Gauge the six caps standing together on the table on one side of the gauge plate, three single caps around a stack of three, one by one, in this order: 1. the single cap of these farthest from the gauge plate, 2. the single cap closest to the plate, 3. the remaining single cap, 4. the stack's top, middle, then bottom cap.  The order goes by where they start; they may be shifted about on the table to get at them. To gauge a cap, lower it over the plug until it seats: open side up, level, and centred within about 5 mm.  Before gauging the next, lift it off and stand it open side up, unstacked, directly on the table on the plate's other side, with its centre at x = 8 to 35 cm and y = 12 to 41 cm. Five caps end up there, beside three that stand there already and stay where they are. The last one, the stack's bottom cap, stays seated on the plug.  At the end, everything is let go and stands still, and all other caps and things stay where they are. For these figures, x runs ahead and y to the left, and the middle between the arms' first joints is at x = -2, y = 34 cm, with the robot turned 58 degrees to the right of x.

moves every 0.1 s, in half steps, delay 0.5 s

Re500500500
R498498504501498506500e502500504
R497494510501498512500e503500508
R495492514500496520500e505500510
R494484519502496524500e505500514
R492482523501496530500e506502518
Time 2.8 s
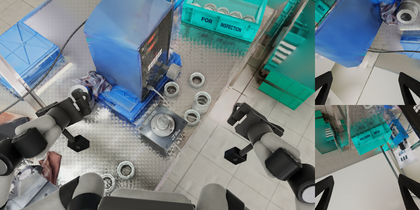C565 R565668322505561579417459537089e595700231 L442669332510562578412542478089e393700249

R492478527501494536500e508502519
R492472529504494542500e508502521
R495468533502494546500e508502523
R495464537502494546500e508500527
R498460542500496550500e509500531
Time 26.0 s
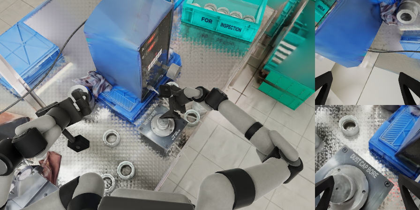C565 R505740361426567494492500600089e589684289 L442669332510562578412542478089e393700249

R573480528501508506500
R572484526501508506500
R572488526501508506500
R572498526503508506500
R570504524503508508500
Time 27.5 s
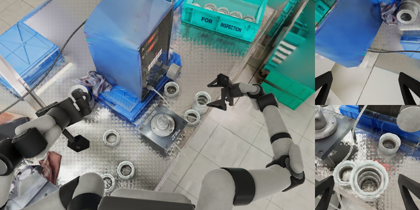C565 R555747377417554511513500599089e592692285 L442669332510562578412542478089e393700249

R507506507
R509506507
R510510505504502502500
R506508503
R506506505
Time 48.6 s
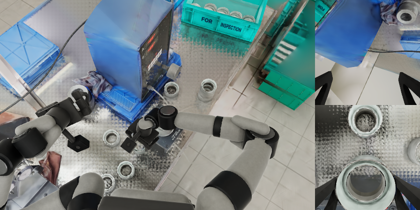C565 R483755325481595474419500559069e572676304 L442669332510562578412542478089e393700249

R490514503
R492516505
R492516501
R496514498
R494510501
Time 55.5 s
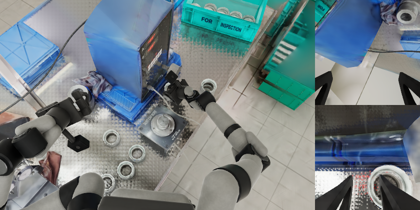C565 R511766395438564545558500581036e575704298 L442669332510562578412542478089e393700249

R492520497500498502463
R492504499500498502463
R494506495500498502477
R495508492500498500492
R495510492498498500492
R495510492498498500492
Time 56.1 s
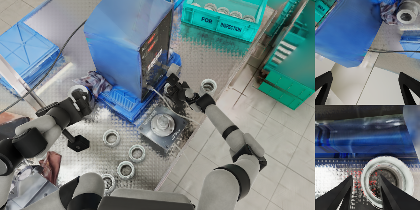C565 R513772396439565546560499580023e574706298 L442669332510562578412542478089e393700249

R504508480498492500492
R511506465498486500492
R522508448498480500492
R529508441500478498492
R526508450500480498492
R521508460498484498492
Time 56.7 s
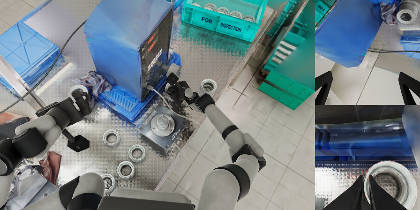C565 R513771396439564546559499581009e574706298 L442669332510562578412542478089e393700249

R508506475498492500528
R501504484498496500528
R497488490498498500523
R495470492500498500505
R498470496498496496540
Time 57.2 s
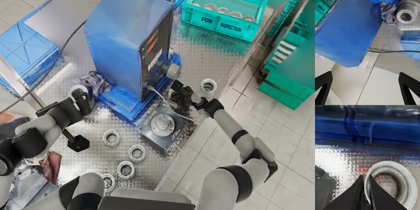C565 R518771387432564537547499588009e580703293 L442669332510562578412542478089e393700249

R504476504497494494540
R505486508495492492540
R503498506493492491521
R503502508495492486509
R497498506495490488500
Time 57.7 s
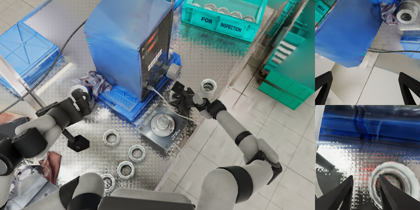C565 R518769384432564534544500590042e582701292 L442669332510562578412542478089e393700249

R499498508495490488500
R503500508495490488500
R501502506495490488500
R499502506495490488500
R499500508495490488500
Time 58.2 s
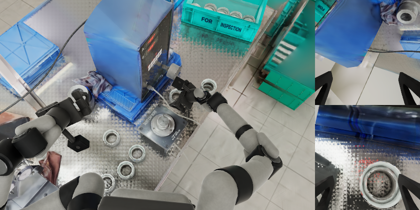C565 R520766387436571528539499592088e581697296 L442669332510562578412542478089e393700249

R499498508495490488500
R499498508495490488500
R499500508495490488500
R498502504497494492500
hold
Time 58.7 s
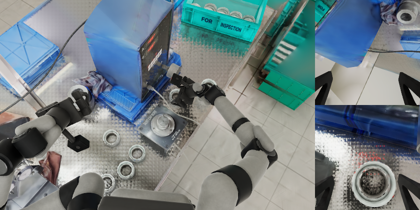C565 R522767390441578521533499594088e577694300 L442669332510562578412542478089e393700249

R497502494
R497502494
R499502494
hold
hold
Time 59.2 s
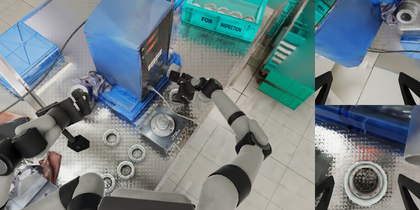C565 R522766392446582517528499596088e573692303 L442669332510562578412542478089e393700249

hold
hold
hold
hold
hold
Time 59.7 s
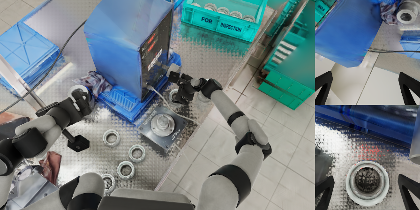C565 R522767391446583516528499596088e573693303 L442669332510562578412542478089e393700249

R502512502500500504500
R506524501503500506500
R508534503
R506542501
R498532504
R495524506
R497512508502500504460
R501506506502500504460
R501500506502502502460
R501500506502502502460
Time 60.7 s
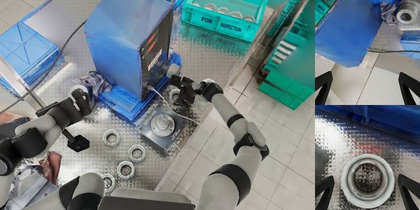C565 R524773391445582516527500596088e572695303 L442669332510562578412542478089e393700249

R500482504500500502460
R500464504500500502460
R493436489500492502490
R488412479502482500490
R481394464504472500490
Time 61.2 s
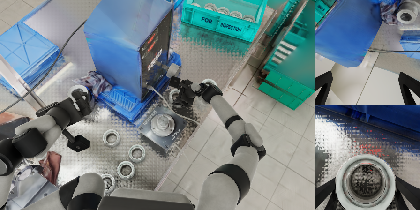C565 R523776391444581516527499596068e571697303 L442669332510562578412542478089e393700249

R480392452504470500490
R479396440502470500490
R478402436502470500490
R476414436502472500490
R477424438502474500490
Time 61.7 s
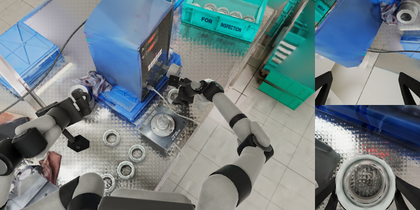C565 R520765386442581510519501598068e575691301 L442669332510562578412542478089e393700249

R477444440502478502490
R477458440502482502490
R487478465502490502490
R489490469502492502490
R487494465502492502490
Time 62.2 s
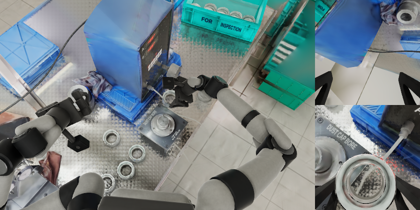C565 R514743370442581495493501600068e584678296 L442669332510562578412542478089e393700249

R484496459500492500490
R486494481
R491496491504498502490
R495502490
R495508484
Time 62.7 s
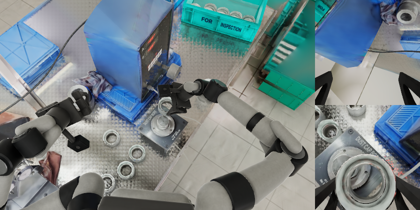C565 R510737358443581488481501598068e587672292 L442669332510562578412542478089e393700249

R493508487
R495506490
R495504492502498500490
R495506492
R495506490
